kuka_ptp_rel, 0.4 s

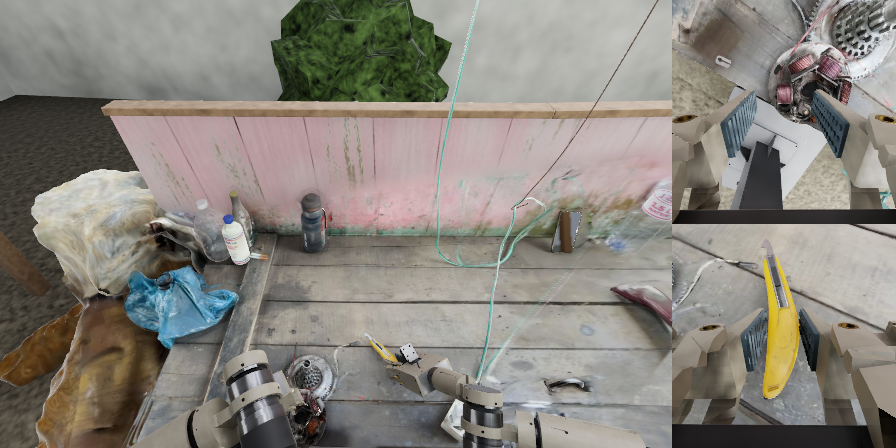R joints 134 -84 3 72 6 -50 -119, 496 -146 47, 55 28 -79, 46 -89 1, 26. L joints -99 -116 156 -86 14 108 -94, 353 114 99, 13 -1 -99, 50 -86 7, 46. Base. Camera 124 0 827, 75 0 -66, 0 -100 0

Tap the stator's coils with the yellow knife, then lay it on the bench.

R: PTP_REL {A1 -0.37, A2 -0.44, A3 -0.43, A4 -2.21, A5 -0.53, A6 1.82, A7 0.50}
R: GRIP(0.0)
L: PTP_REL {A1 -0.11, A2 0.15, A3 0.21, A4 -2.61, A5 -0.03, A6 2.45, A7 0.39}
L: GRIP(46.9)
